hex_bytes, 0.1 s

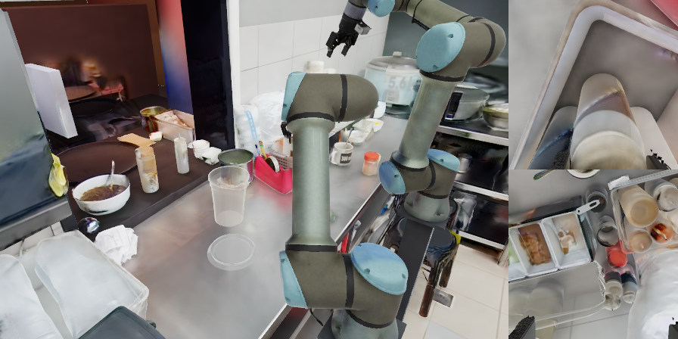R 345 244 1454, -22 93 30, -82 0 -58, 87. L 188 587 1334, 7 96 28, -97 0 26, 53. Camera 732, 0 48 88, 100 0 0

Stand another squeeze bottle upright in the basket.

8008008008008008000007F97FF7E18008008004ED
